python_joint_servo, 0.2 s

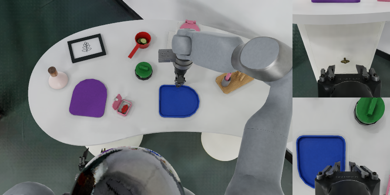R joints 32 78 -112 70 59 -28 -42, 539 -128 28, 0 0 -100, 100 2 0, 24. L joints 93 -49 19 -93 -36 -22 -41, 285 215 -140, 85 -2 -53, -2 -100 1, 60. Camera 2 -20 1143, 39 2 -92, 4 -100 0
right.servo_j([0.561, 1.363, -1.954, 1.223, 1.025, -0.488, -0.729])
right.gripper.move(0.024)
left.servo_j([1.619, -0.851, 0.332, -1.623, -0.620, -0.380, -0.720])
left.gripper.move(0.060)

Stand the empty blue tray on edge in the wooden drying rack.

right.servo_j([0.546, 1.368, -1.956, 1.211, 1.023, -0.485, -0.723])
